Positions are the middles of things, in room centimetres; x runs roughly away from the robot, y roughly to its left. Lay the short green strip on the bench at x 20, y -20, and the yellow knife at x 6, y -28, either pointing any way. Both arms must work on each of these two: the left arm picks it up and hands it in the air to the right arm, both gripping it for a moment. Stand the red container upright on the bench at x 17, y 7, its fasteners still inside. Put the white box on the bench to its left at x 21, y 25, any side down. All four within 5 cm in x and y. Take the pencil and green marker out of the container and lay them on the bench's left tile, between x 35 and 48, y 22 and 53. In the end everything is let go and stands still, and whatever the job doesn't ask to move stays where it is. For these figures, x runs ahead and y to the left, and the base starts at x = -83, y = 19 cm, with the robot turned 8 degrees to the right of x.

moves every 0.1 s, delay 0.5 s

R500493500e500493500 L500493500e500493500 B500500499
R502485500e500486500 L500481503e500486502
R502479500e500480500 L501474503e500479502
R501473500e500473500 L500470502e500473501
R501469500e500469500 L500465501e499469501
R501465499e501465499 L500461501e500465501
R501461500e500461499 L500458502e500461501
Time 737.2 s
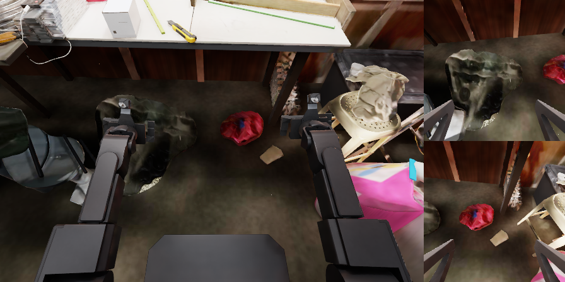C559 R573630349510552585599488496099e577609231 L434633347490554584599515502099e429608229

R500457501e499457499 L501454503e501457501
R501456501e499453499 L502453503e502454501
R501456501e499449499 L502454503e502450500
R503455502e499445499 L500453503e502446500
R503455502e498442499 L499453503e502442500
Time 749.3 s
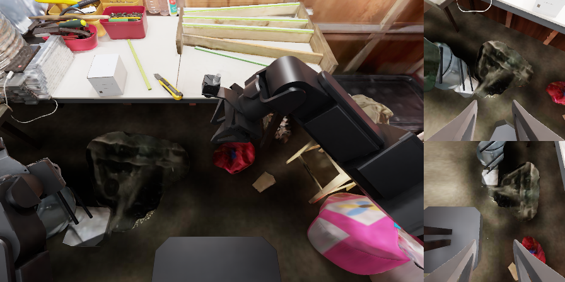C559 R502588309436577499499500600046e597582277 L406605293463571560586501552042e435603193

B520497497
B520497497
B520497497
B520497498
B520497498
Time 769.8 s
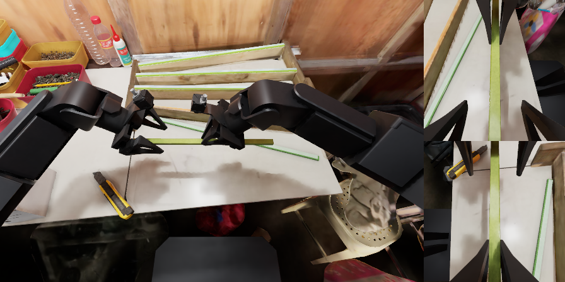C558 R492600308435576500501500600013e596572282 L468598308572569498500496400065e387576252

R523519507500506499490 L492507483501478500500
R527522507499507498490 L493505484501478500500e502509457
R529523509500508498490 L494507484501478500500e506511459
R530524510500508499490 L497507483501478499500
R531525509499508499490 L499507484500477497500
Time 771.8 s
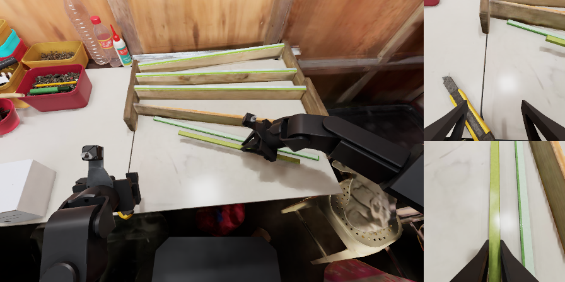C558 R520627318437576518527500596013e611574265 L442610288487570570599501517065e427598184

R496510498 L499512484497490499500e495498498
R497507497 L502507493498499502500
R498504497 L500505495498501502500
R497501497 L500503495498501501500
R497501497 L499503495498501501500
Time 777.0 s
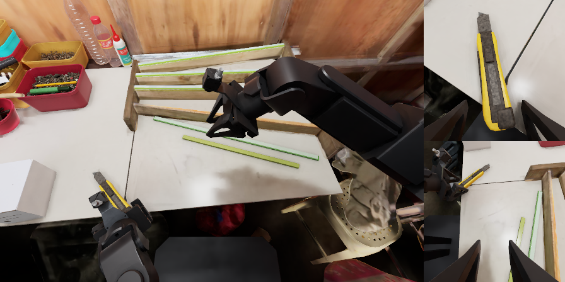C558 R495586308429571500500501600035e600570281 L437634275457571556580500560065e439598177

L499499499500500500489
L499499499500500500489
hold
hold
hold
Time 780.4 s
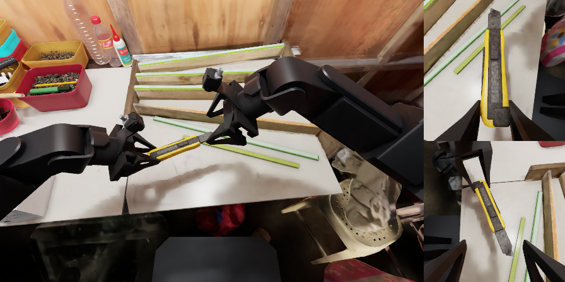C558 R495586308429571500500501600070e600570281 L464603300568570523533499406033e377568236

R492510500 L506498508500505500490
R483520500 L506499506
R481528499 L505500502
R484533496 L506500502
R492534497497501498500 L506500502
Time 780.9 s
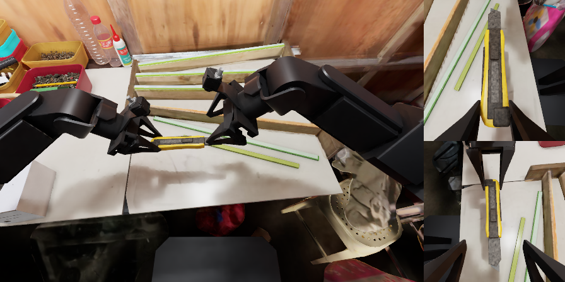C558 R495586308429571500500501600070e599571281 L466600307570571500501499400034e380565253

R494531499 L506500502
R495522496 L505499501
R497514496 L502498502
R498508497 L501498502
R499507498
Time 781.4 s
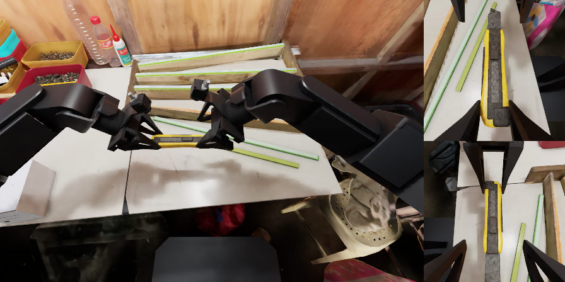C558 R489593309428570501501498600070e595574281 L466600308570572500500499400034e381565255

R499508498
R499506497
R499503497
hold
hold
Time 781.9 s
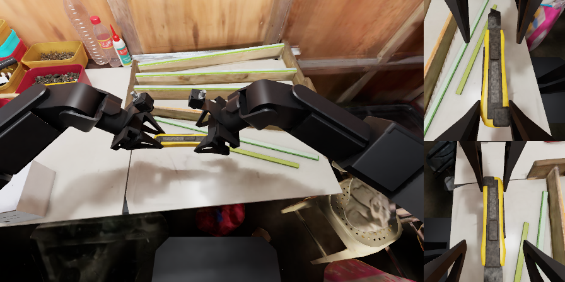C558 R488598309429570501501500600070e593576280 L468600308571571499499499400034e382565256

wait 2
R500500500500500500460
R500499500500500500460
R500499500500500500465
R500499500500500500485
R500499500500500500488
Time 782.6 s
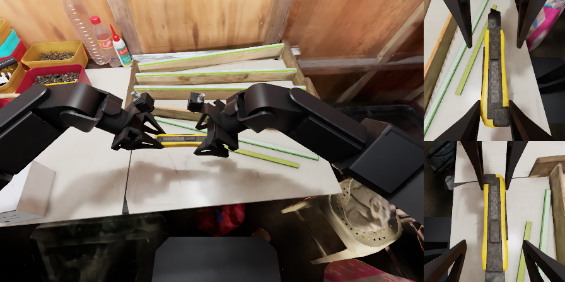C558 R487600308429571500501500600070e593577280 L468600308571571499499499400034e382566256

R500499500500500500488
R500499500500500500488
hold
hold
hold
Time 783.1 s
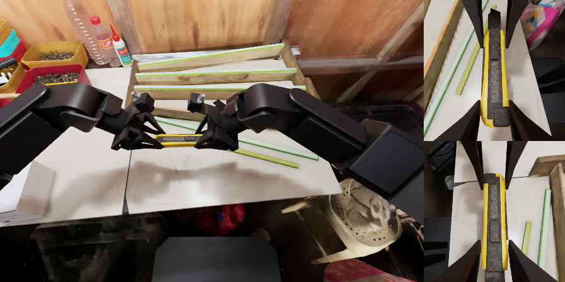C558 R487600308429571501501500600034e593577280 L468600308570571499499499400034e382566256

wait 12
L500498500500500500534
L500498500500500500534
L500499499500500500525
R500497500 L500499499499500500506
R500497500
R500497500
R500497500
R500497501 L495486500
R500497501 L490473500
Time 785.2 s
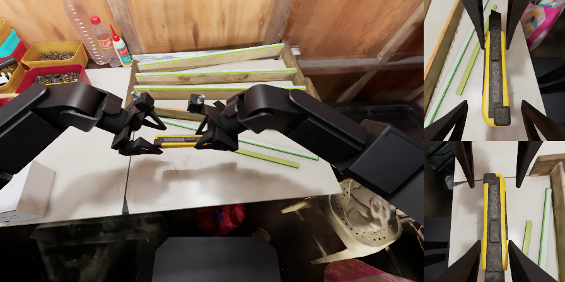C558 R488600308429571500501501600034e593577280 L468600308570571499499500400065e381565257

R500497500 L479470511502494502500
R500497500 L467474517502489504500
R511502498 L460487527500483504500
R522507496500502500490 L457495538501477504500
R541516492500504499490 L454502542500474505500
R552520489500505499490 L449507542499474506500
R558521487500505498490 L449507541499474505500
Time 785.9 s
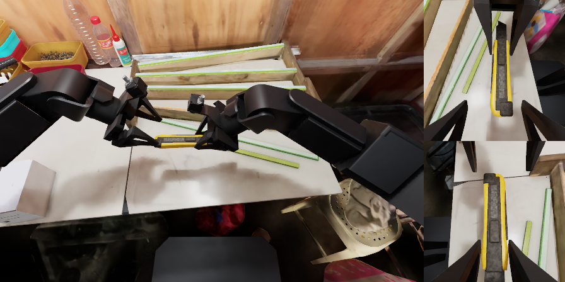C558 R488600308429571500501501600034e595577278 L463592312570571503507497400066e379561257

R557519487500505499490 L449508541498474505500
R557519486500505499490 L450508540498474505500
R558520487500505498490 L452507541499474505500
R558520486500505498490 L453506539499475504500
R558520487500505498490 L458505538500475503500
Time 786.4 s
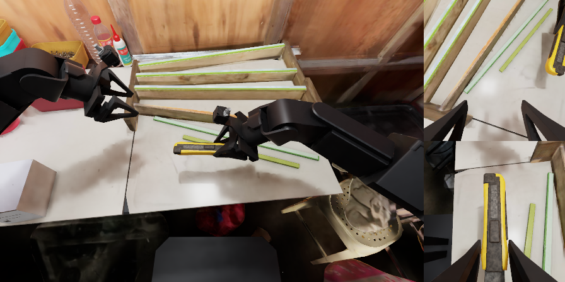C558 R502607305429570503505501600034e605576270 L447590331561574529542500409066e376557254

R556520486499505498490 L458508535500475503500
R555520489499505497490e522479468 L458510532499476503500
R549519492499505497490e516483473 L457510533499475503500
R542517495499505498490 L458509533500475502500
R530514496500503498490 L458510531499475502500
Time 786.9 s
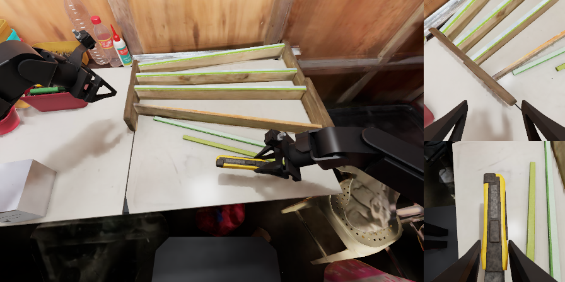C558 R528616298428569509512500599034e623568252 L423595351535580549578504438066e377557256

R524515498500503497490 L457511531499475503500
R515515498 L462510528499478503500
R511515499 L468511523498481501500
R508515500 L474511516498486501500
R504516498 L478509511498489501500
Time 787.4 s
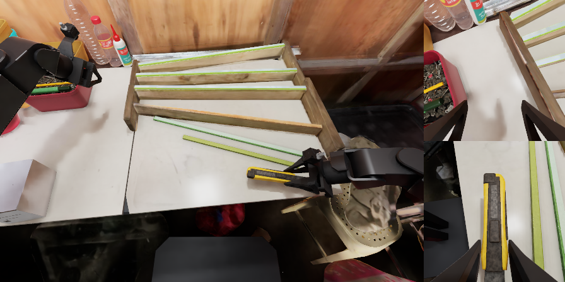C558 R548625293429569513518500598034e632561240 L402601368505581558597510478066e383561263

R501511498 L486506504498493501500
R500506497 L494503500
R501502497
R502502498
R501502497
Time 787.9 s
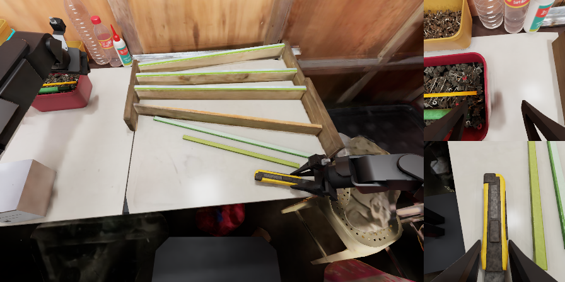C558 R553631293430570515520499598034e632560238 L386604380483581556599514510066e391560275

R501502498
R501501498
hold
hold
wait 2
R500499500500500500521 L499504504500501500465
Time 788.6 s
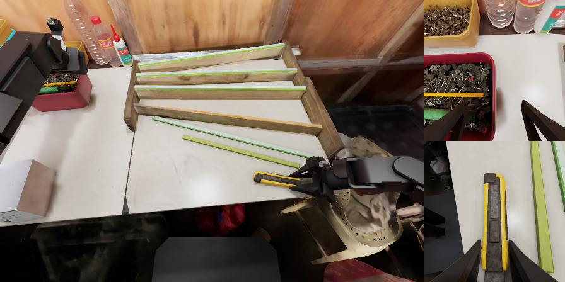C558 R553633293430570515520500598034e632562238 L384605381480581554598515514066e392559277

R500499500500500500521 L497510507500501500465
R503488499500500500516 L495511507500499500478
R506478498 L495508506
R508466497 L496506505
R510461497501501500500 L497506505
R505458496501502500500 L497504504
R502457492501502500500 L498504503
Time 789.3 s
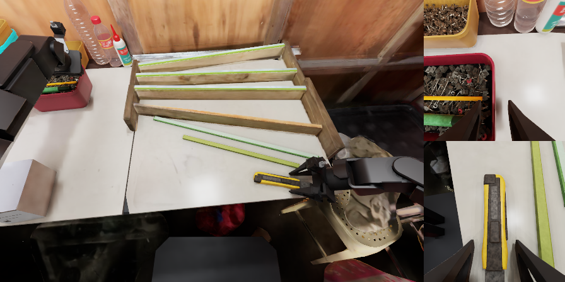C558 R553633293431570514520500598052e632561238 L383609383480581555598515513030e393559279

R500460491501501501500 L497503503
R501461491501502500500 L498502503
R501464493 L499501503
R500467492501500501500 L499500503
R500473494501501501500 L499500503
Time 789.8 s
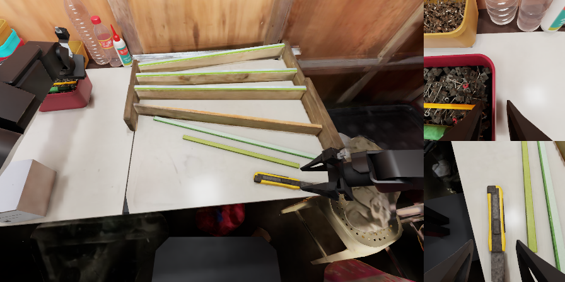C558 R556619291431571516524501597053e637552235 L382613385480581554598515514029e396559282

R500482495 L499498502
R500484495500500500500 L499499502
R500484497 L499499503
R500484496500501500500 L499499502
R500486497 L500498502
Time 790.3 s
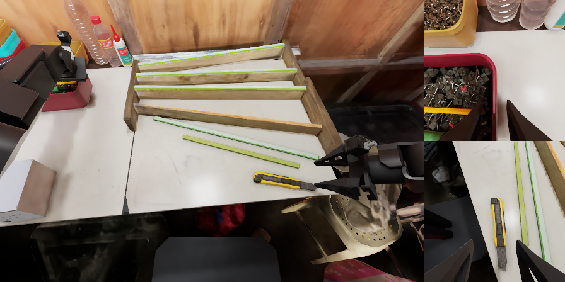C558 R557605288432570519528501596053e641540232 L381616385480581554598515514029e398558284

R500486496 L500498503
R500486497 L500498503
R501487498 L500498503
R500488498 L499497502
R500491499 L499497502
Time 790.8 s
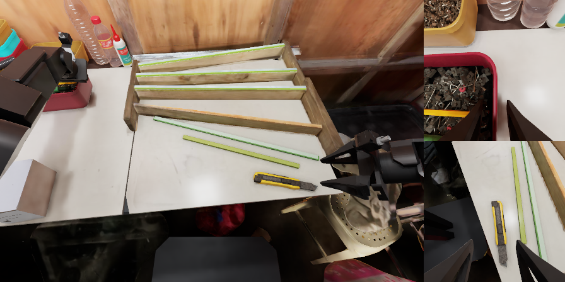C558 R558599287432570520529501596053e642535230 L381617386479582554598515514029e399558285

R500492499 L500496502
R500493500 L500495502
R500493500 L501495502
R500493500 L501495502
R499493500 L501495502
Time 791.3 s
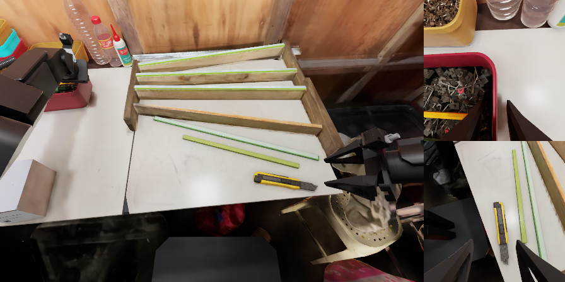C558 R558596286432571520529501596053e643532230 L381618386479581554598515514029e399557285

R500495500 L501495502
R500496500 L500496502
R500497500 L499497501
R500498501
R499498500
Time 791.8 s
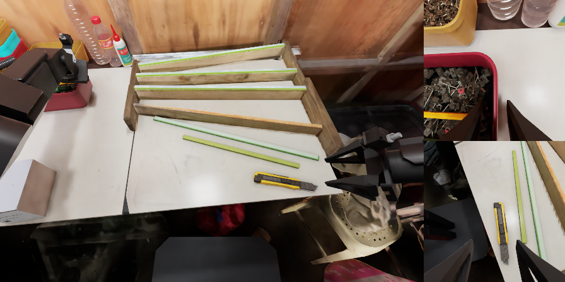C558 R558596286432570520529501596053e643531230 L381619386479582554598515514029e400557286

hold
hold
L500500499499500500471
L500500499499500500471
L500499500500500500485
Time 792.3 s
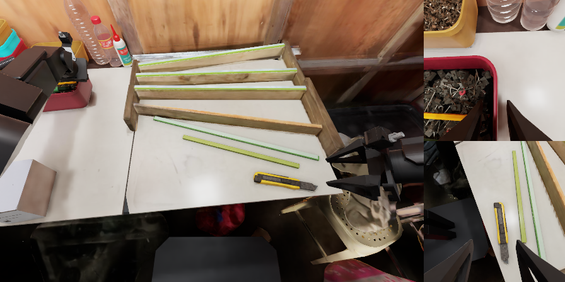C558 R558595286432571520529501596053e643530230 L381617387479581555598515514029e400557286

hold
hold
hold
hold
hold
hold
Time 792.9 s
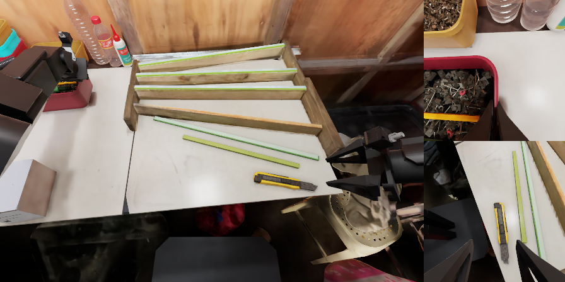C558 R558595286432570520529501596053e643530230 L381617387479581555598515514003e399557285

hold
L502498495500505499498
L505497490500509498498
L504495485500511498498
L503493483501512498498
L498492482502511498498
L497491482502510498498
L497490482501510498498
L498489483502511498498
L500488483502511499498
L502488483502511499498
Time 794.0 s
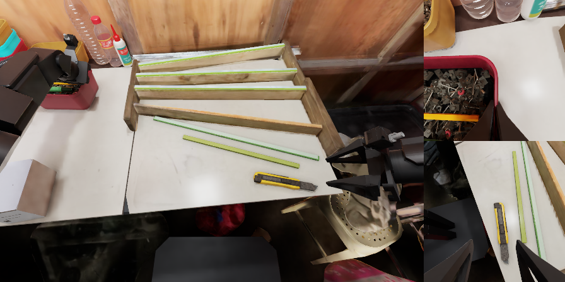C558 R558595286432570520529501596053e643530230 L387617382495583556599511493003e394559279

L504488483503511499498
L505489483503511499498
L507488483503512498498
L509488482502513498498
L510490480502512499498
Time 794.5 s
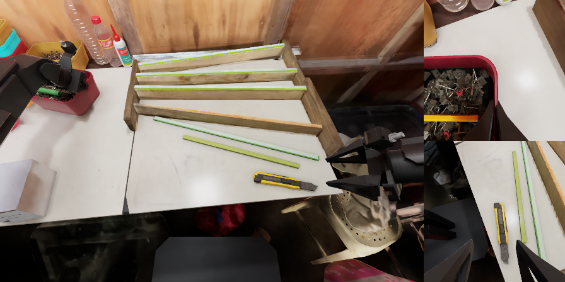C558 R558595286432570520529501596053e643530230 L389617373508584554596508473003e387559272

L512490479502512499498
L513489478503513499498
L513490477503513499498
L513489474502513499498
L514489471502513499498
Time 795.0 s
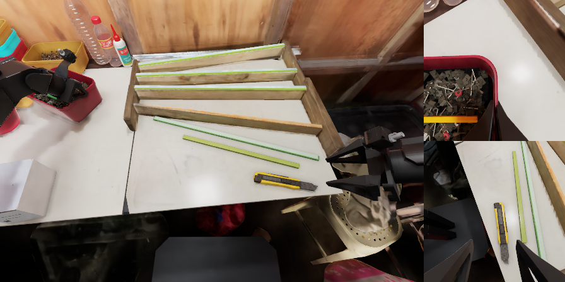C558 R558595286432570520529501596053e643530230 L393617364520584551589507454003e382558265

L516490468502513499498
L517490466502513499498
L518490465502512499498
L518490465502510499498
L519489464502509499498
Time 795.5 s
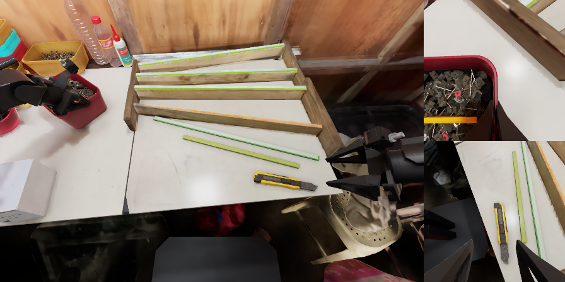C558 R558595286432570520529501596053e643530230 L398617353530583546578506438003e378557258

L519489464502509499498
L520489464502508499498
L520490465502506499498e491491474
L521489464501505499498e492490474
L522490465501505499498
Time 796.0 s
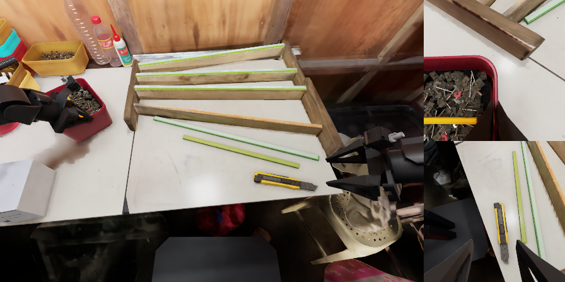C558 R558595286432570520529501596053e643530230 L406617335539583540564507424003e372554246

L524489465501504499498
L525489465
L529489465501501498498
L531489466501499498498
L535489468500497498498
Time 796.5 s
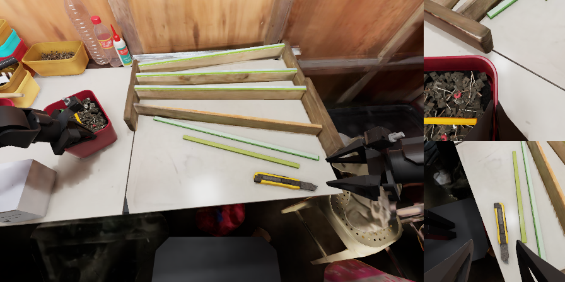C558 R558595286432570520529501596053e643530230 L413617321542583538559507419003e368551236

L537489469500497499498
L541489473501495498498
L543489477501493497498
L545489483502492496498
L546488486502492496498
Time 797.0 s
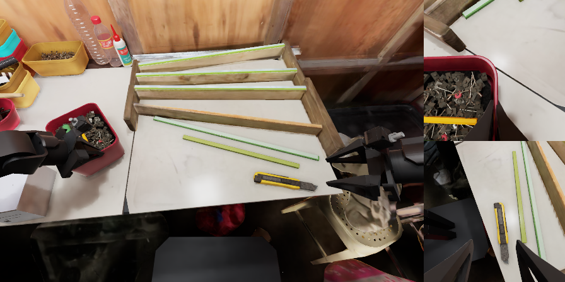C558 R558595286432570520529501596053e643530230 L424617306538583541564508424003e367549227

L545489488502492495498
L543489489502492495498
L540489491501491496498
L540489493501491496498
L541490495502492495498
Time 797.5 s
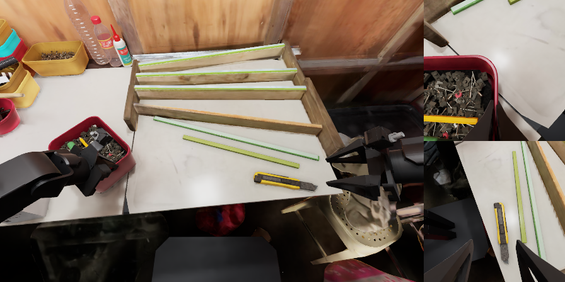C558 R558595286432570520529501596053e643530230 L436617299528584546576510435003e370557223

L540491497502491495498
L538491500501490496498
L539491502501490496498
L536491505502490496498
L532492508502490497498
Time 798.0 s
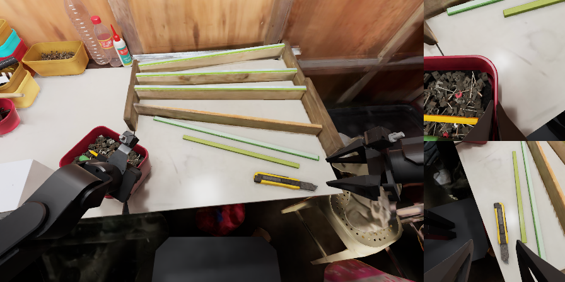C558 R558595286432570520529501596053e643530229 L450617296518584551588510453003e383578221

L519493507502494498498
L517495508503495499498
L513497507503494502498
L518498508502494500498
L514499505501497500498
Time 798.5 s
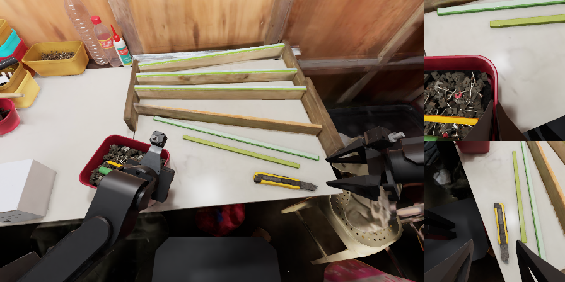C558 R558595286432570520529501596053e643530229 L467617296507584554596510473003e405597223

L509499505501497501498e521507496
L506499505501496501498e521507494
L507500504501495500498
L504502501500496501498
L504503501500497501498
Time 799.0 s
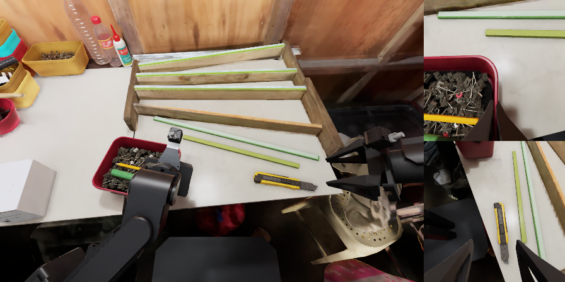C558 R558595286432570520529501596053e643530229 L474617298502583556598511481003e417604225

L505503501500497501498e522505489
L504503499e521505485
L502502498499497499498
L497502496
L496501496
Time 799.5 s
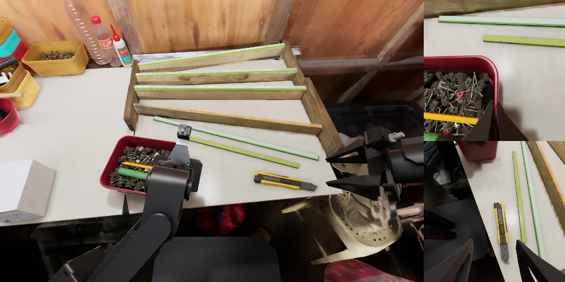C558 R558595286432570520529501596053e643530229 L478617300496581558598514487003e426607225

L496501497
L496501497
L496501496
L497501497
L497501497
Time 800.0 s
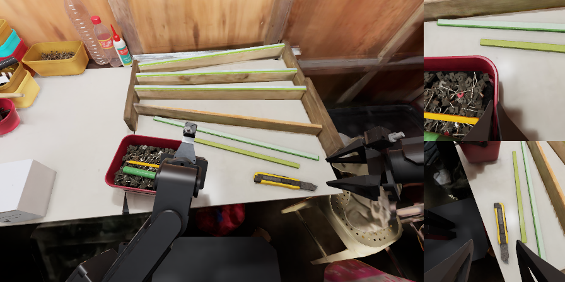C558 R558595286432570520529501596053e643530229 L480617302495581559598515488003e432608223

L498501498
L499501498
hold
hold
L502487502502504497540
L504473506505508494540
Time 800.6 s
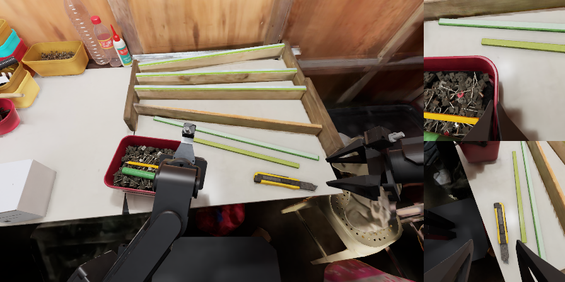C558 R558595286432570520529501596053e643530229 L479617301495581559598515489003e431608222

L488464510508505492540
L465460515511500493540e470490500
L444469515510494496540e465487490
L436477511507489496540
L433487504504488497523
L432487505505488498509
L434486502505488498500
L433488499504487499500
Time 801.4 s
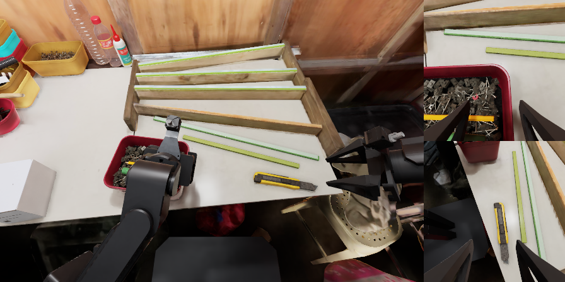C558 R558595286432570520529501596053e643530229 L472609304505577563599506485068e423606220

L441492482501489499500
L446496469499491500500
L451499458497492500500
L452497459497492500500
L453496460498492499500
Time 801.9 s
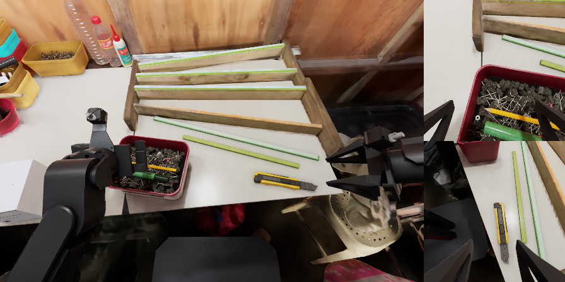C558 R558595286432570520529501596053e643530229 L436605305493573568599499510099e405595207

L452497460498492500500e497461450
L452498459497492500500e503463453
L452500460497491499500
L456502465497491500500
L459506468496491500500
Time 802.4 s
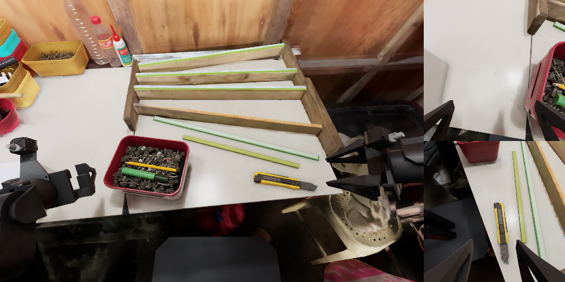C558 R558595286432570520529501596053e643530229 L412608287485578561596498526099e396581186

L470505476497493499500
L477505480498494499500
L489503491500496498500
L496503496500497498500
L501502500
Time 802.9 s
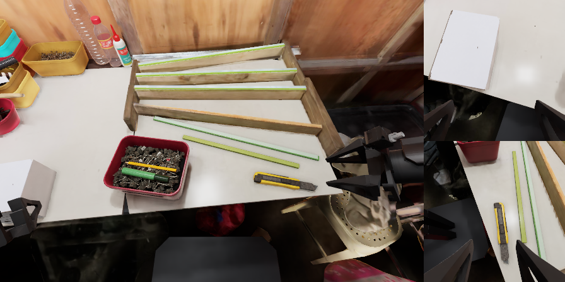C558 R558595286432570520529501596053e643530229 L390607267478580555593500537099e396563165

L501501501
L501501501
L501501501
hold
hold
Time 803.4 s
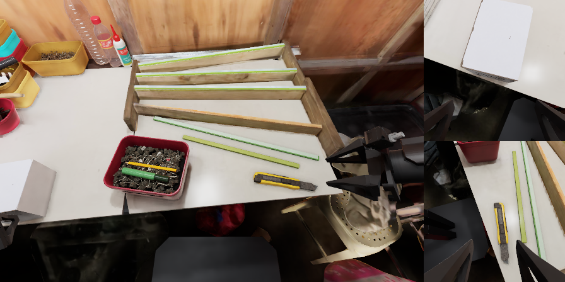C558 R558595286432570520529501596053e643530229 L382608260474582551591502542099e397557160

L501499502
hold
hold
L496507507
L492514512
L487516517
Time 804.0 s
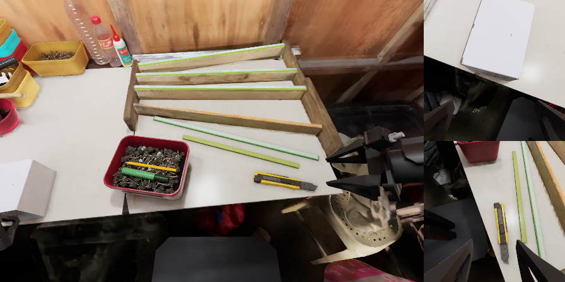C558 R558595286432570520529501596053e643530229 L382609260475582551590501543099e398558160

L486512518
L484506519
L483502520501503501500
L485500520501506502500
L487500518500507502500
L491498518500507502500
L493497516500508502500
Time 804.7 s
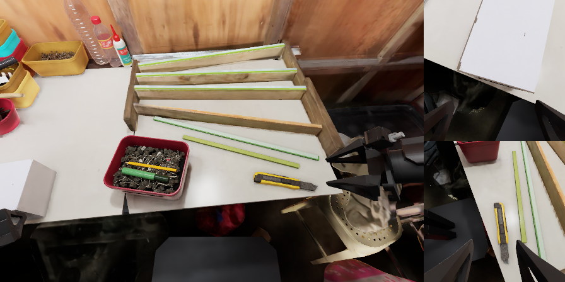C558 R558595286432570520529501596053e643530229 L377617264476583550589499545099e396562164

L496497516500509501500
L495497516500508502500
L496497519500508502500
L497497521501508501500
L496496518501506502500
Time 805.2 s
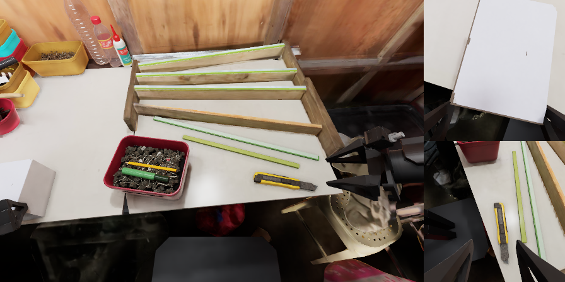C558 R558595286432570520529501596053e643530229 L374619270481583553593499537099e390562170

L495496514500503502500
L498496514500503502500
L498495515501504502500
L498495515501504502500
L496496513500503501500
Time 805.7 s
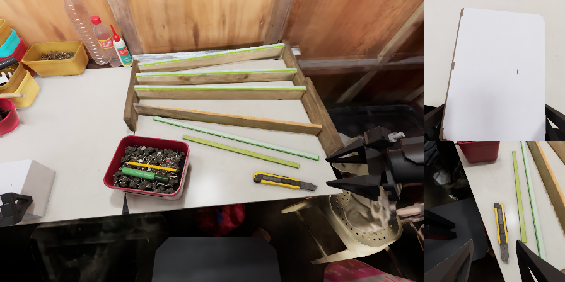C558 R558595286432570520529501596053e643530229 L373620276487583555597498525099e385560175

L497495514500503501500
L497494513500503502500
L498494510
L498494507
L498494506e499500503
